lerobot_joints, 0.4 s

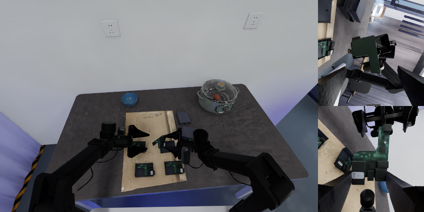R joints 26 92 40 39 -44 -73, 329 -19 151, 33 93 -18, 51 -1 86, 56. L joints -10 88 55 -7 74 -64, 308 75 195, 0 -99 -17, 29 -16 94, 86. Camera -43 28 837, 67 -3 -74, -6 -100 -1
{"right_j1.pos": 26.2, "right_j2.pos": 91.8, "right_j3.pos": 39.8, "right_j4.pos": 38.6, "right_j5.pos": -43.6, "right_j6.pos": -73.3, "right_grip.pos": 62, "left_j1.pos": -10.2, "left_j2.pos": 88.2, "left_j3.pos": 55.4, "left_j4.pos": -6.9, "left_j5.pos": 73.9, "left_j6.pos": -64.1, "left_grip.pos": 95}

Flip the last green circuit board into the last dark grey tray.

{"right_j1.pos": 24.9, "right_j2.pos": 89.2, "right_j3.pos": 49.4, "right_j4.pos": 5.7, "right_j5.pos": -36.7, "right_j6.pos": -77.9, "right_grip.pos": 17, "left_j1.pos": -12.6, "left_j2.pos": 92.4, "left_j3.pos": 60.0, "left_j4.pos": -12.0, "left_j5.pos": 66.7, "left_j6.pos": -45.6, "left_grip.pos": 95}
